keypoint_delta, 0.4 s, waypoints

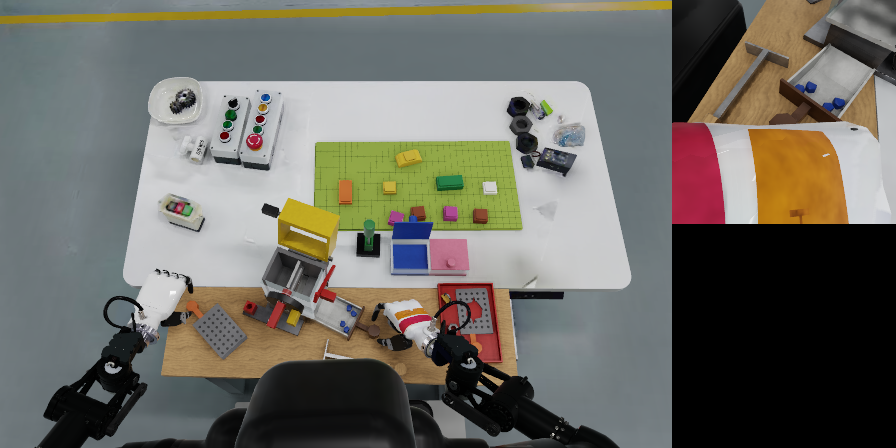R 72 1179 272, -79 60 -14, -23 -7 97, 40, tips -71 108 182, -80 175 201, -69 120 145, -87 120 134, -108 124 127. L -345 1160 330, 41 91 7, 3 -9 100, 40, tips -1 137 172, 4 200 183, 17 144 132, 32 153 122, 53 161 116. Camera 1207, -1 91 41, 100 2 0

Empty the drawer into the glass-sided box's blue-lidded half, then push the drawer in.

R494505499494499526506502473t500503500i500494500 L500500500500500505500501495t500501500i500500500r500500500
